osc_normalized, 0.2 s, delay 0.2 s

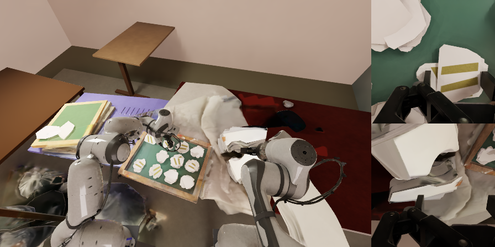R 348 -364 401, 49 2 -87, 2 100 3, 89. L 622 96 10, -2 1 -100, 88 47 -1, 73. Camera -48 -64 1094, 62 3 -78, 3 -100 -1

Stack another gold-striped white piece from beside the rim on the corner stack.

[0.000, 0.000, 0.000, 0.000, 0.000, 0.000, -1.00, -0.010, 0.018, 0.021, -0.007, -0.003, -0.001, -0.15]
